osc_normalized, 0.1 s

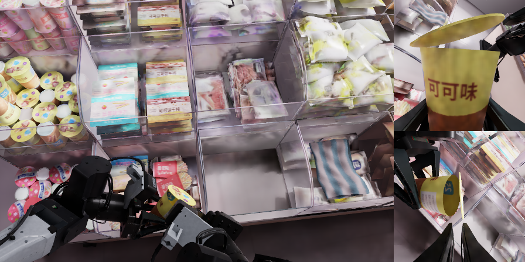R 164 -86 375, 67 32 -67, 68 -64 37, 12. L 184 -15 303, -12 -90 -42, -84 -13 52, 53. Camera 77 -74 945, 43 -4 -90, -7 -100 1

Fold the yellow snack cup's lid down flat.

[-0.036, -0.027, 0.034, -0.020, 0.004, 0.003, 0.75, 0.000, 0.000, 0.000, 0.000, 0.000, 0.000, 0.74]
